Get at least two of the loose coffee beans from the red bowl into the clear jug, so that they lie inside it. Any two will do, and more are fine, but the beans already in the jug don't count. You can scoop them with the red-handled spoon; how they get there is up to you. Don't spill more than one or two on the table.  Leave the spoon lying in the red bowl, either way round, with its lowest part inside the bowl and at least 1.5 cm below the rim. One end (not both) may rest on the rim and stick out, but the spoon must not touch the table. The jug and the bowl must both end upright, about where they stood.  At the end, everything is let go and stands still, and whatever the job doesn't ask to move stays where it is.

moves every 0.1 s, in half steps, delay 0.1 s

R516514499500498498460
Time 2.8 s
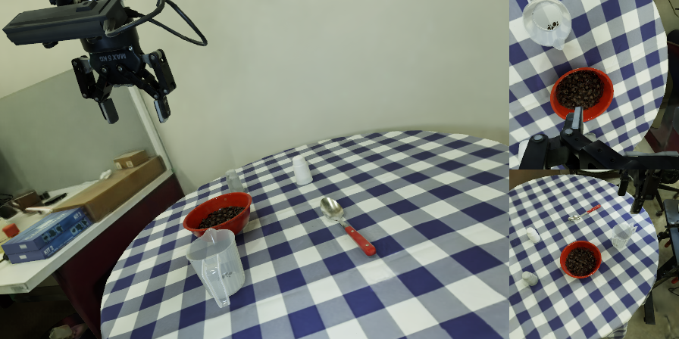C517 R450512377481595523406476522088e407404265

R533526498501494496460
R557544499503490494460
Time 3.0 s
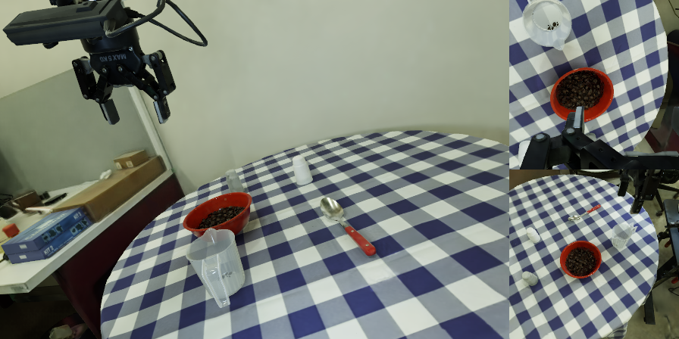C517 R450513376481596523405476522081e407404266

R576558498504488491460
R582562499504488491469
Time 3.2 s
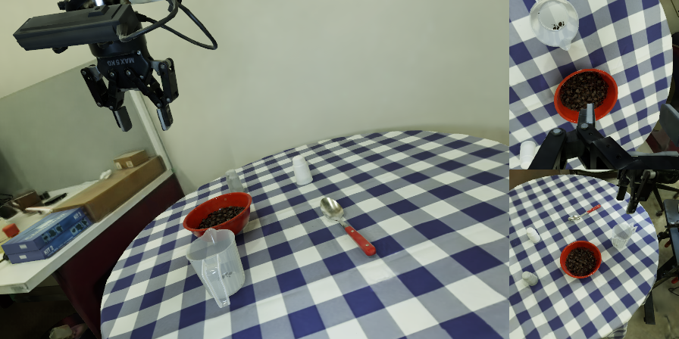C517 R455517376482596522404478519058e409404269

R583564502504486491477
R584562508505486493486
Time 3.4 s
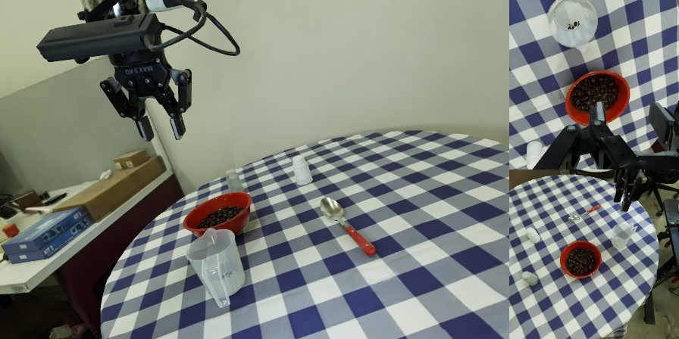C517 R459521375483596522404479517045e411404271

R586560510505486493500
R589560513506486491500
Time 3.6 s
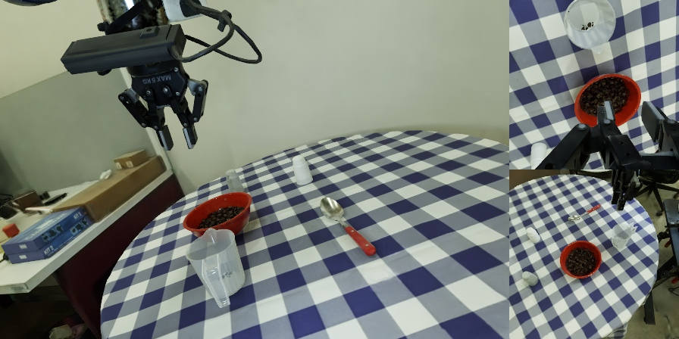C517 R464525374484596522403481513035e413405275

R591562512506486491500
R591562514506486491500
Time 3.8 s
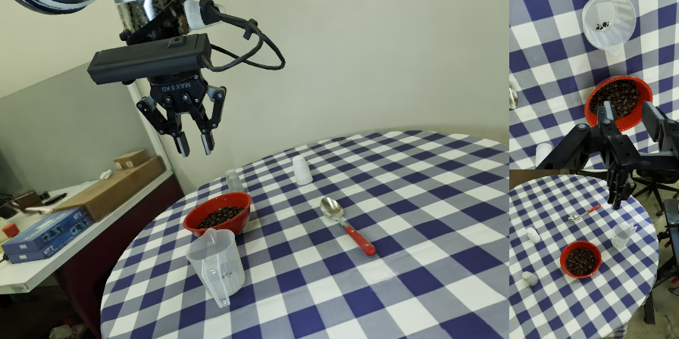C517 R470530374485596523402483510035e415406280

R591564512506486491500
R593564512506486491500
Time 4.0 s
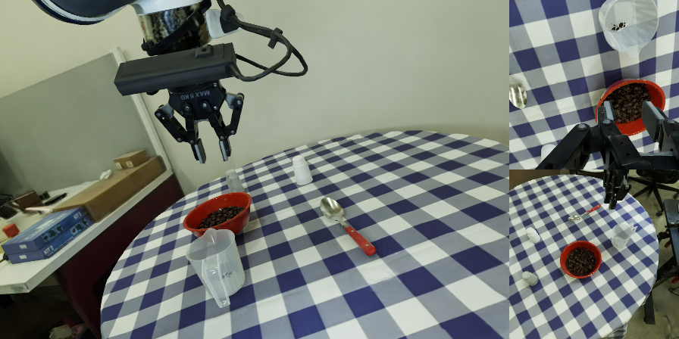C517 R475534374486596523401484506035e418407285

R593564512506486489500
R593564512506486489500
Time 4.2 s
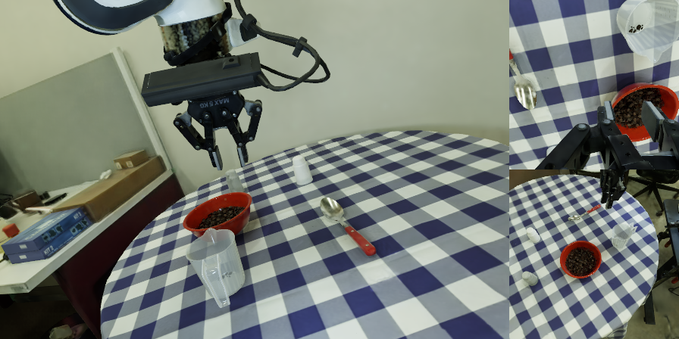C517 R483540373488596524401487502035e421409291

R593564512506486489500
R593564512506486489500
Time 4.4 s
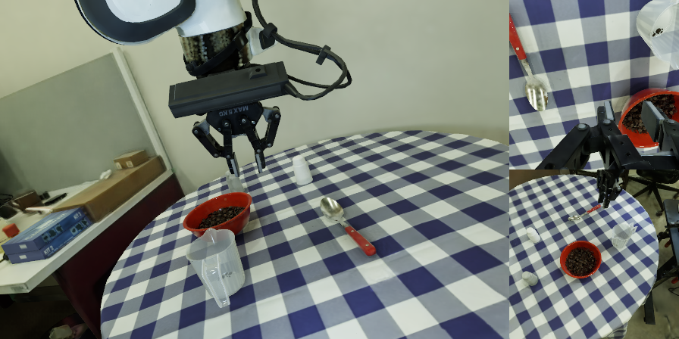C517 R487544373489596524401488500035e423411295

R593564512508486491500
R593566514508486491500
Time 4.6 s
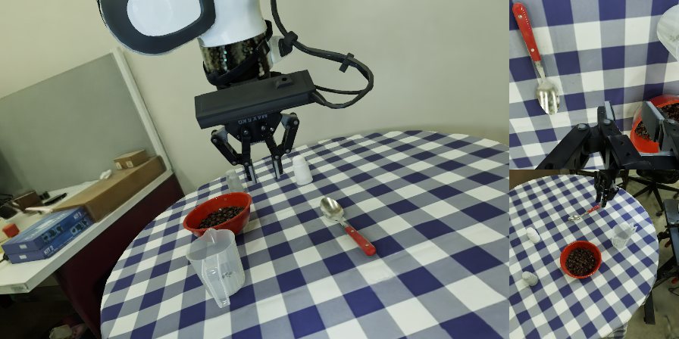C517 R494549373490596525401491495035e428414300

R593566514508486489500
R593568516508486489500
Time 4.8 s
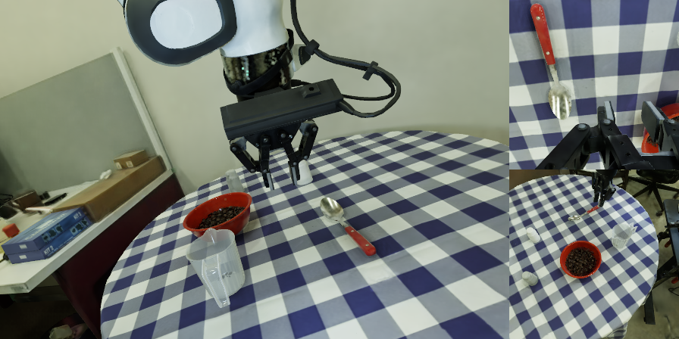C517 R500554372491596526401492492035e431417304

R588568517508486489500
R582564518508488491500
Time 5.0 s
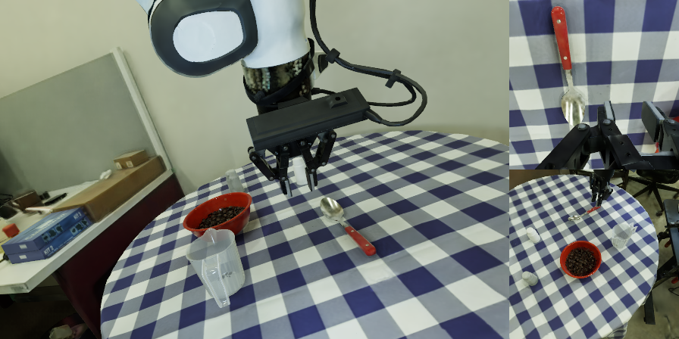C517 R504557372491596527401494490035e434420306

R564548518507492493500
R553542518507494493500
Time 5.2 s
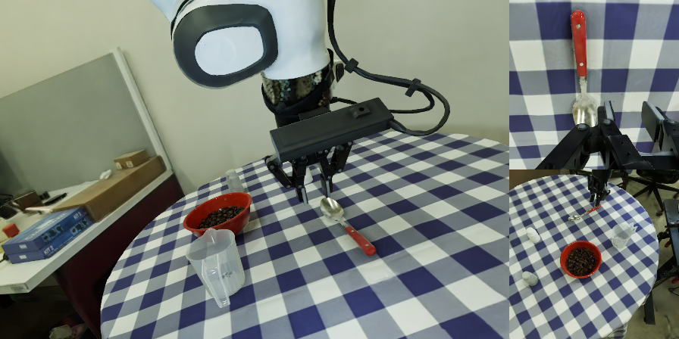C517 R510563372492596527401496486035e439424310

R546536517507494493500
R541532518505494493500
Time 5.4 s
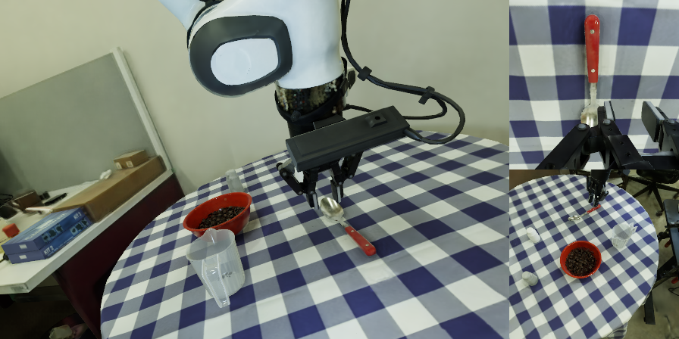C517 R512565372492596528401496485035e441426311

R538530515505494495500
R532522514505496495500
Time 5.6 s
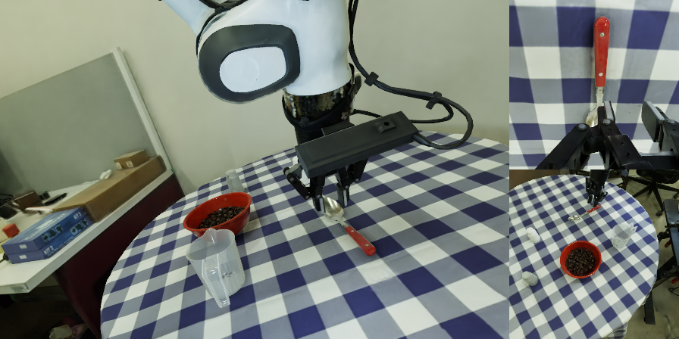C517 R514568372493596528401497484035e443428312

R526520515505498497500
R522518514505500497500
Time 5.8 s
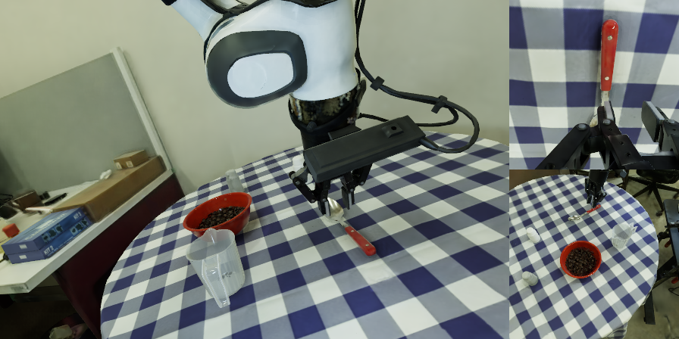C517 R516570372493596528402498483035e444429313

R518518514505500497500
R516518513505498495500
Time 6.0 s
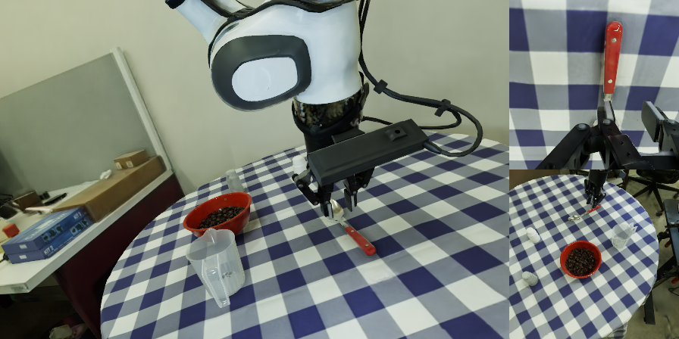C517 R517571372493596528402498483035e445431313

R516518511505498495500
R516516511505498497500
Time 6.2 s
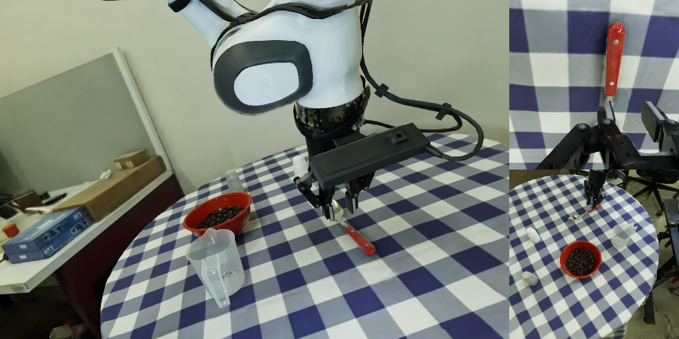C517 R517573372493596528402498482035e446432314

R516510511505500497500
R516504511505500497500
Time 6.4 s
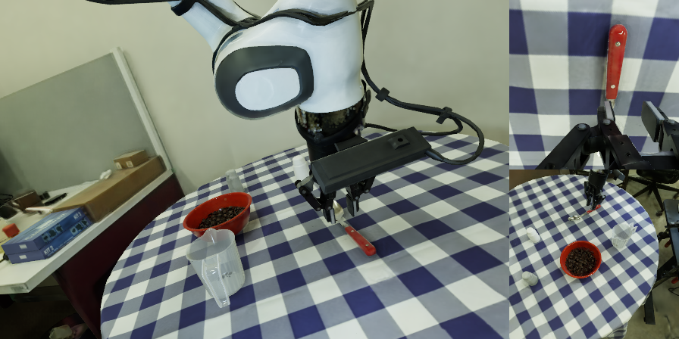C517 R517574372493596528402498482035e446432314

R514500513505500497500
R512498512505500497500
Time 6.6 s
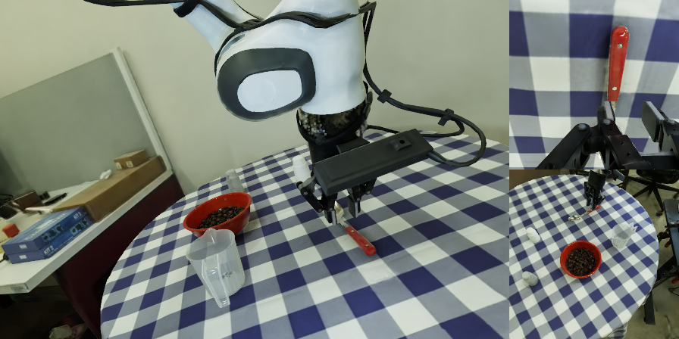C517 R517574372493596528402498482035e447433314

R512498512505500497500
R510500510
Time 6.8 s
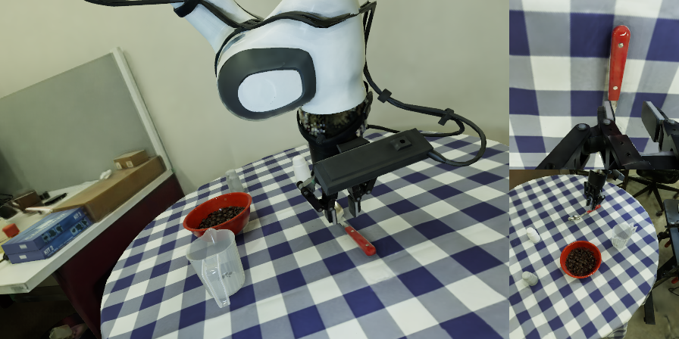C517 R517574373493596529402498482035e447433314

R509500508
R507502503
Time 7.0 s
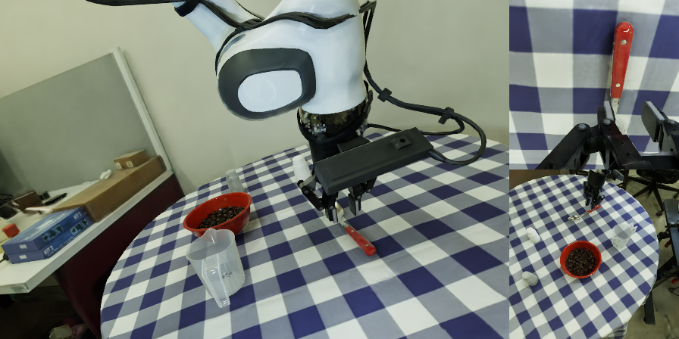C517 R518574373494595530402499482035e447433314

R504502503
hold
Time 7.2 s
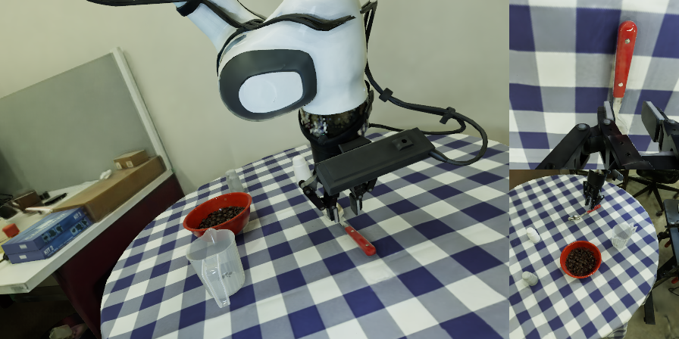C517 R519574374494595530402500482035e448433314

hold
hold
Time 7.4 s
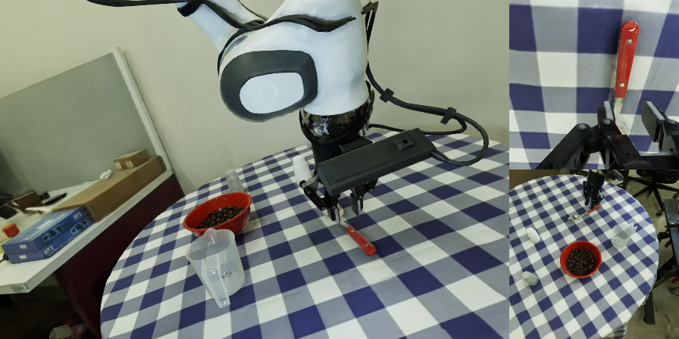C517 R519574374494595530402500482035e448433314

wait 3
R500514498
R501526496
R501534496
R503536496
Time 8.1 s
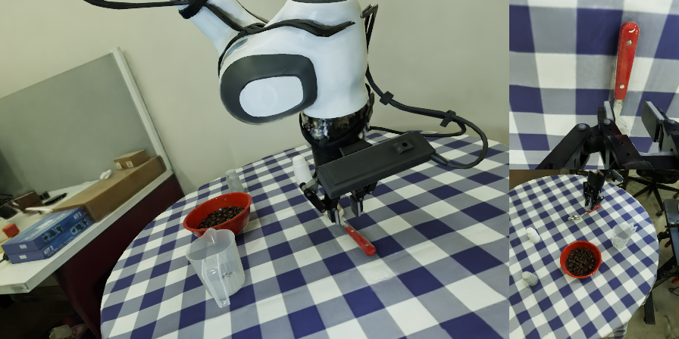C517 R518576373494595530402500482035e448434315

R504532499
R504526499
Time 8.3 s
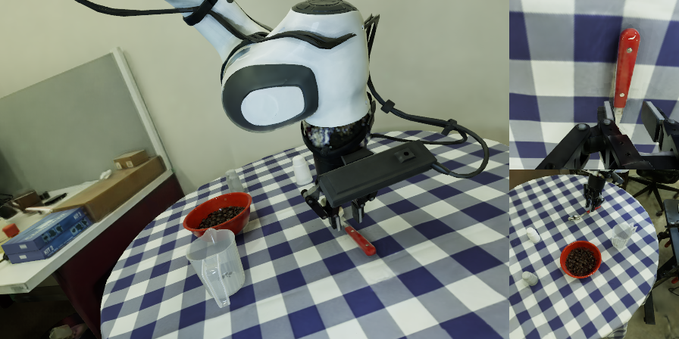C517 R518579373494595530402500482035e449436315

R504522501
R504520501
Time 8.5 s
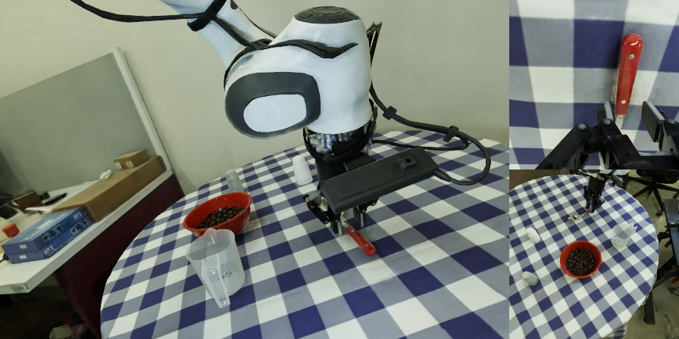C517 R519581373494595530402500482035e450437316

R504518503
R504514503
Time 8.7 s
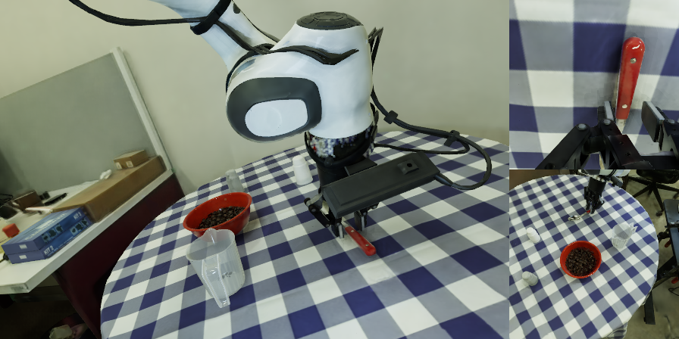C517 R519582373494595530402500482035e451438316

R502510502
R502506502
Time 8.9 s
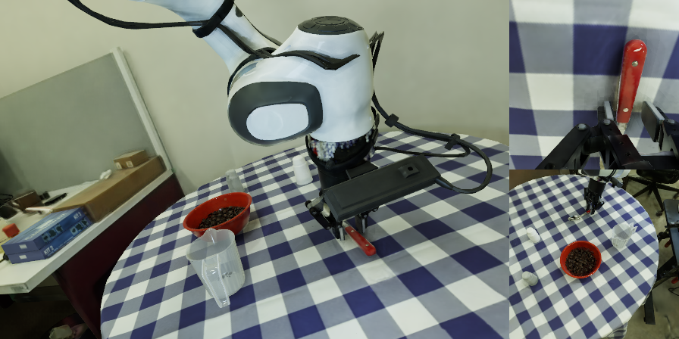C517 R519583373494595530402500482035e451438316

hold
hold
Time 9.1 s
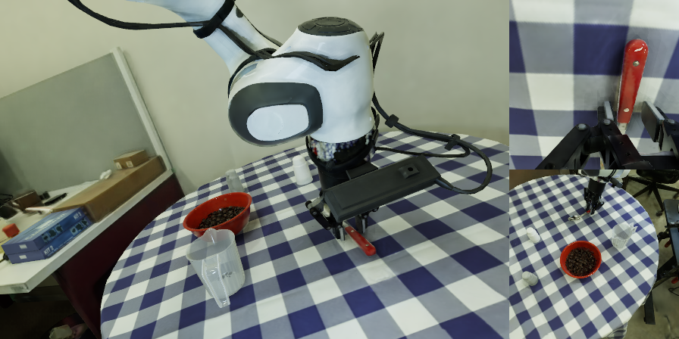C517 R519583373494595530402500482035e451439316

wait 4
R500502498500500500465
R500502498500500500465
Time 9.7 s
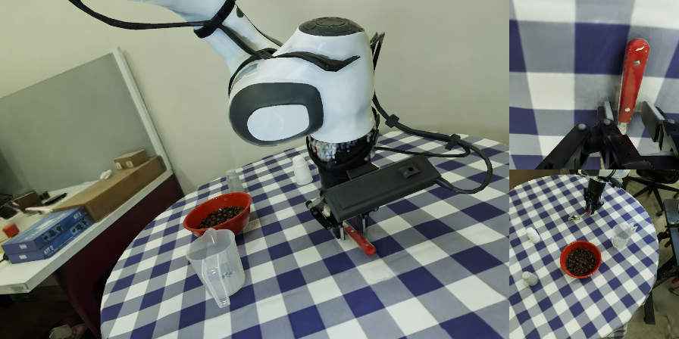C517 R519583373495595531402500482033e451439316

R498502498500500500467
R496504497500500502476
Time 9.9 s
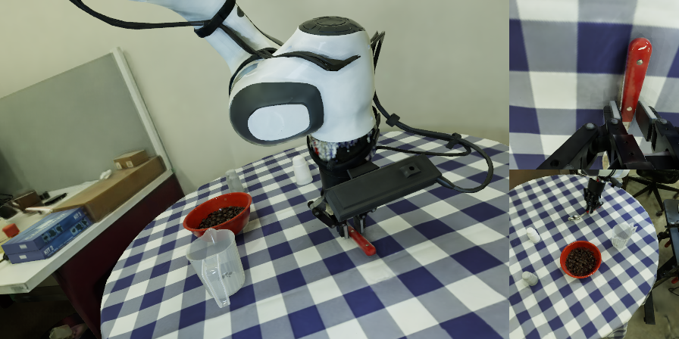C517 R519583373495595531402500482019e452439316

R495498495500500502485
R495498495500500502486
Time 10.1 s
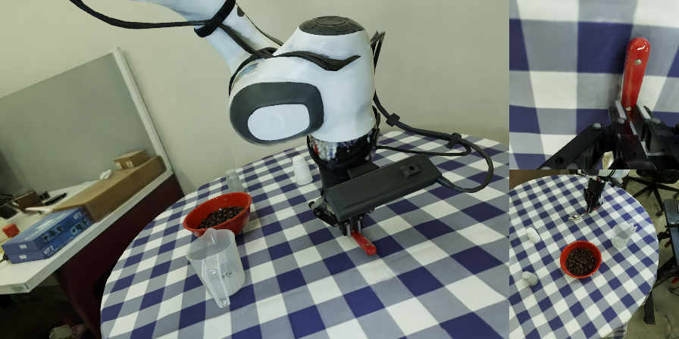C517 R519583373495595531402500482014e451439316

R485482495494500501486
R476464495488498500490
R458428498476498497490
R440392496466496496490
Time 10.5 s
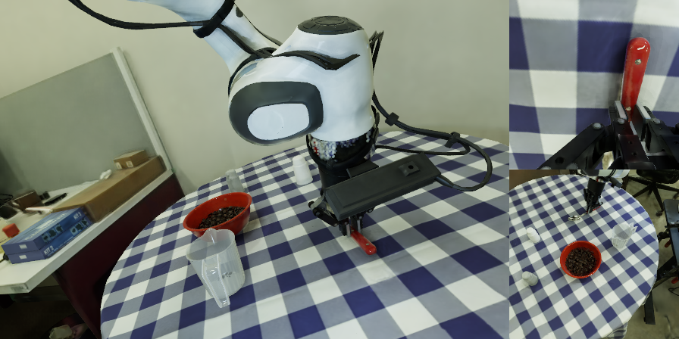C517 R519582374496596528402501481014e449438318

R419362499460496494490
R424382493470500498490
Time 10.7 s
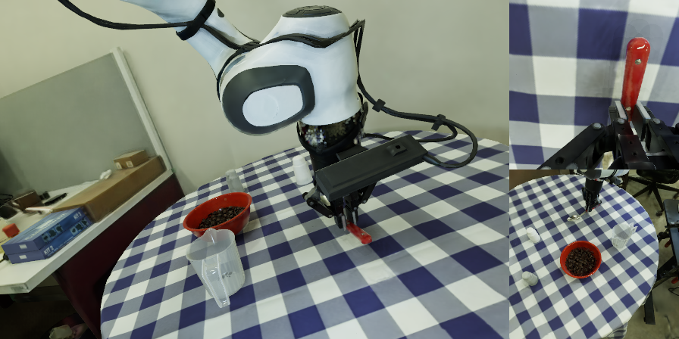C517 R517575376498598519402502479014e443434319

R418378484468502498490
R407390474462502499490
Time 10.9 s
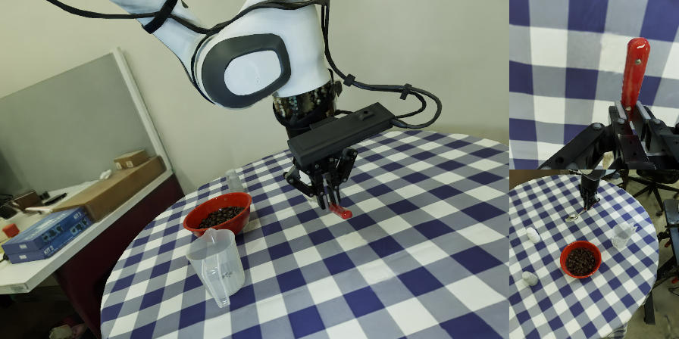C517 R513569379500599514403503478014e437431320

R394392471452502495490
R383408482452502493490
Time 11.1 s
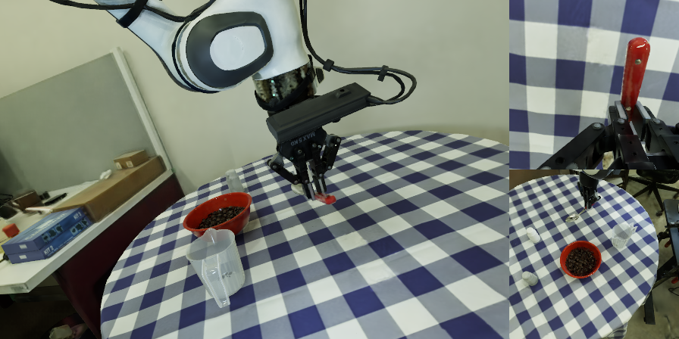C517 R506561379501600502403501476014e430426319

R382424487454502493490
R396442482461502492490
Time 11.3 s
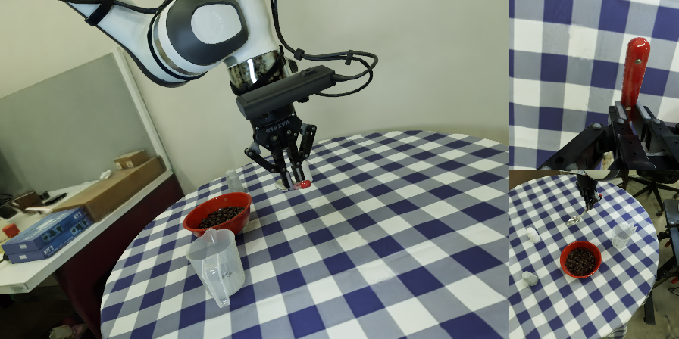C517 R497555381503600492403501474014e424424319

R408450478461504492490
R416450480459504490490
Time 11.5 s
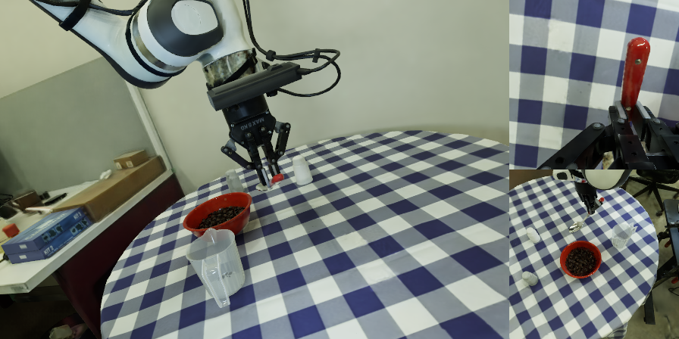C517 R491554382504599486404500473014e420423319

R426448484461504488490
R426446494462504487490
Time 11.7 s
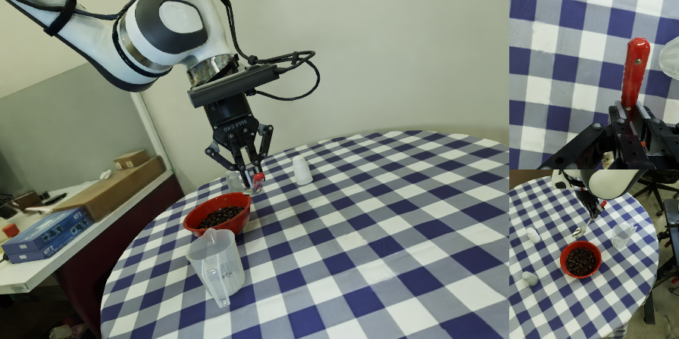C517 R482552383505597476404498472014e416422320

R427446498460502484490
R433448499460502484490
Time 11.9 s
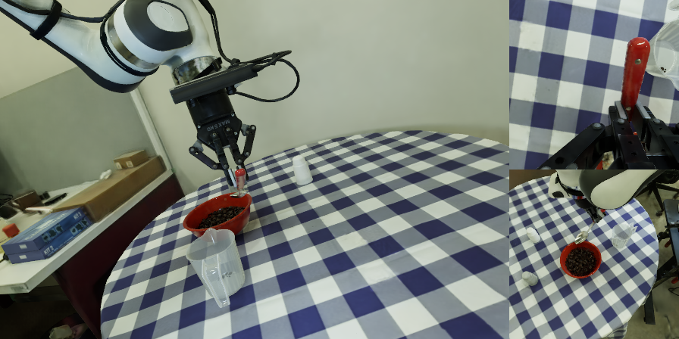C517 R477550384506595470404498472014e413422320

R460460494469504484490
R471470494472504484490
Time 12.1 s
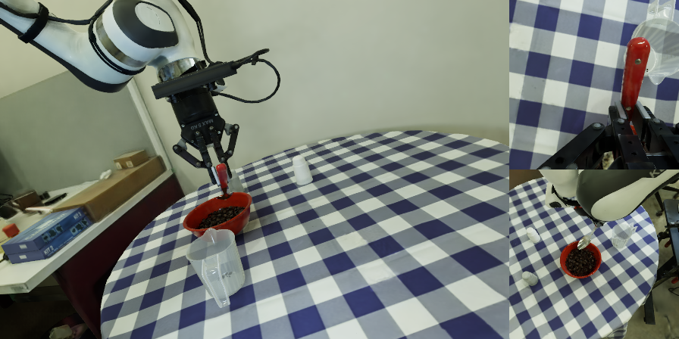C517 R469547386509592462405497470014e410423322

R479476492474504485490
R479476492474504485490
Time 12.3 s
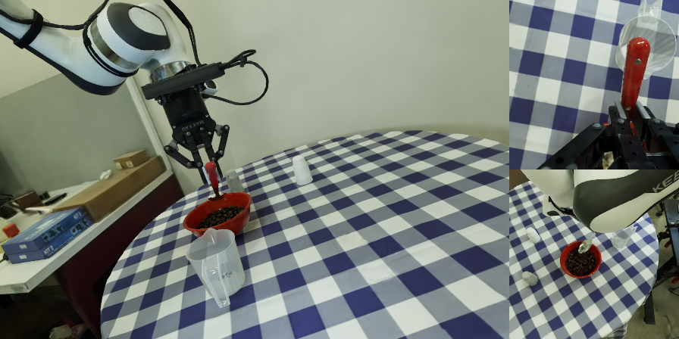C517 R466547386510591459405497470014e409424323

R481474494476504485490
R485474493478504486490
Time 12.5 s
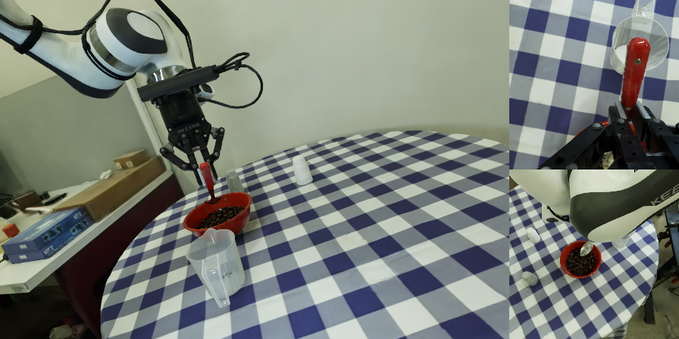C517 R464547387511589455405496470014e407426325

R494480491482506486490
R503484486487506485490
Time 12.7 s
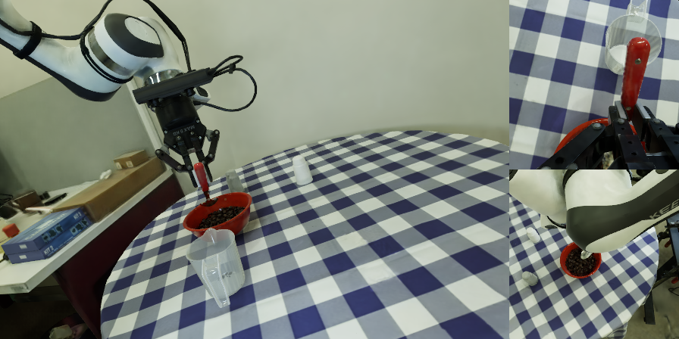C517 R461548388512587452405496470014e406428327

R507488485489506486490
R507488483488506488490
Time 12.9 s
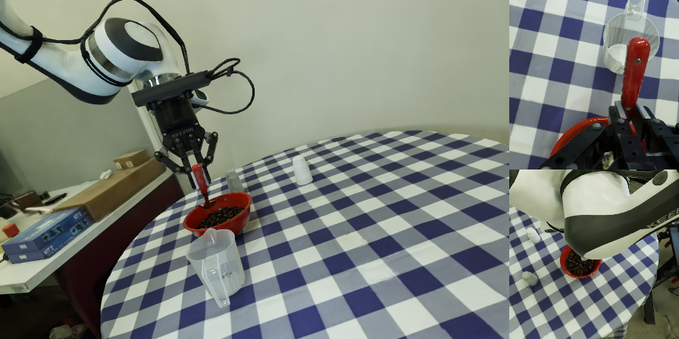C517 R460549388512586451405496470014e406429328

R505488485488504488490
R507486485490504488490
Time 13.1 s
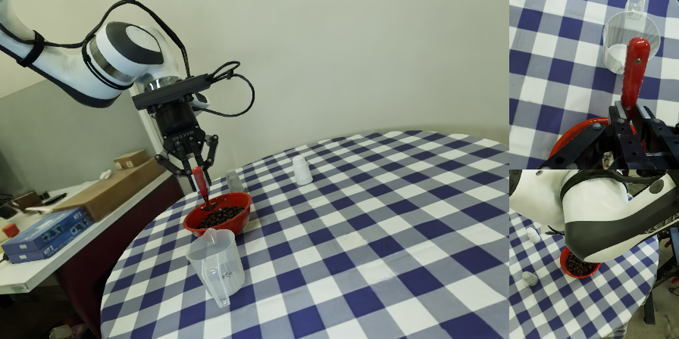C517 R460550388513586450405496470014e406429329

R507480485490506488490
R509476483492506488490
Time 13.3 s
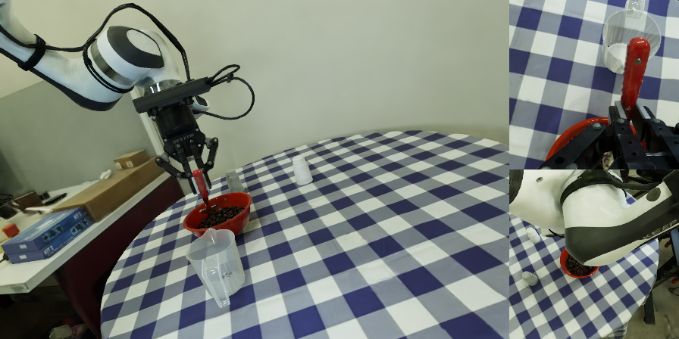C517 R460551388513585450405496469014e405430329

R511472484492506488490
R509470483492506488490
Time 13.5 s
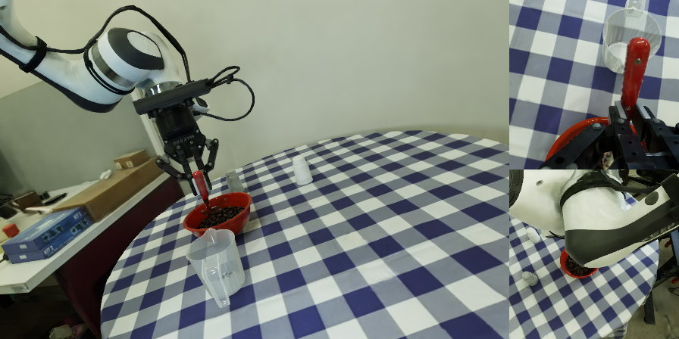C517 R460552388513585450405497469014e405431330

R509470483492506488490
R509470483492506490490
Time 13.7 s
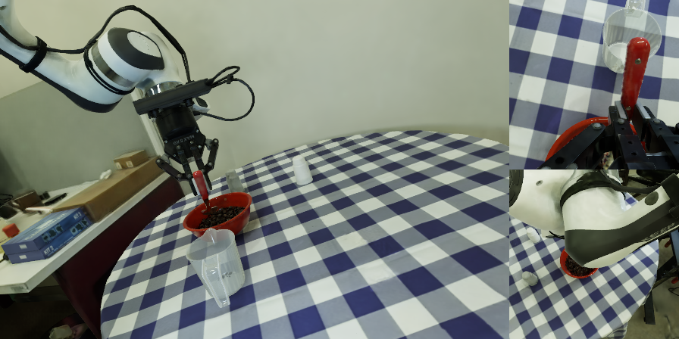C517 R460551388513585449405497470014e405431330

R509474485494504491490
R506480489497502493490
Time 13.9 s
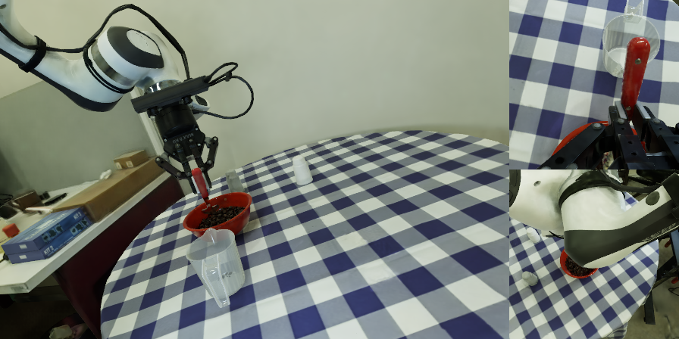C517 R461550387515583447404499471014e405431330

R503486493
R499490494
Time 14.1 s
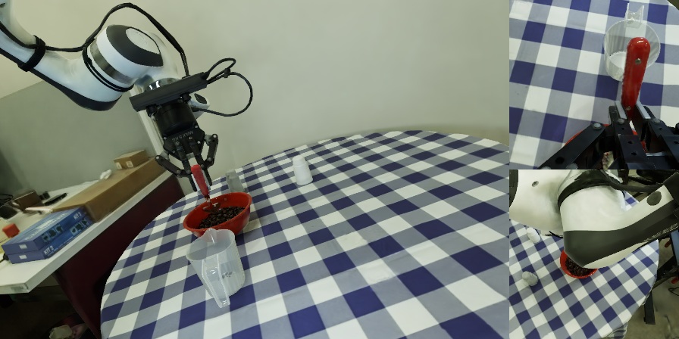C517 R461549387516583446404501472014e405430330

R499494494
R499498494
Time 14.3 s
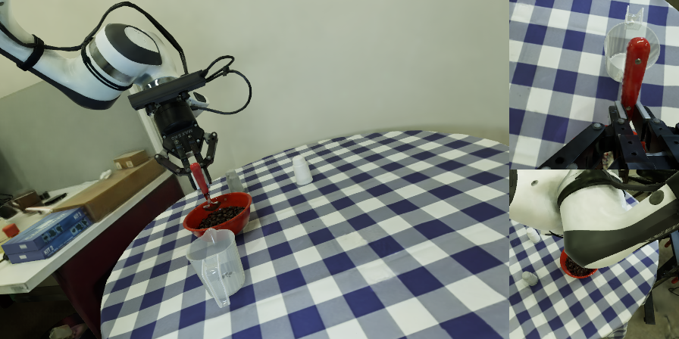C517 R461548387517583446404501472014e405430329

R499500494
R497502493
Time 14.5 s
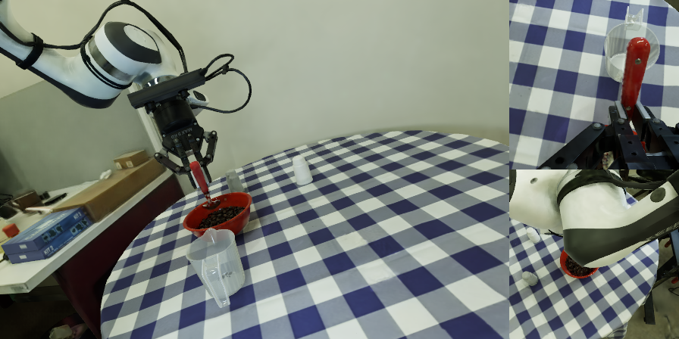C517 R461548387516583446404501472014e405430329

R497504495
R498504498
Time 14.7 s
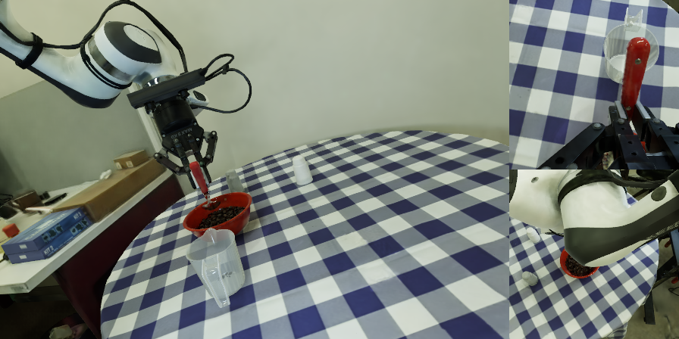C517 R461548386516583446404501472014e405430329

hold
hold
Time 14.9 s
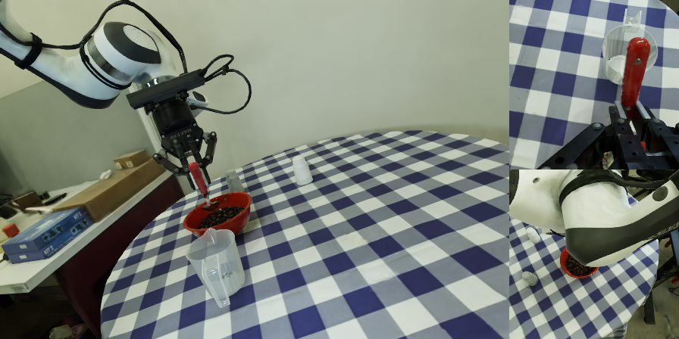C517 R461548386516583446404500472014e405429329

R501502504
R501502504
R501502504
R501502504
R502502502
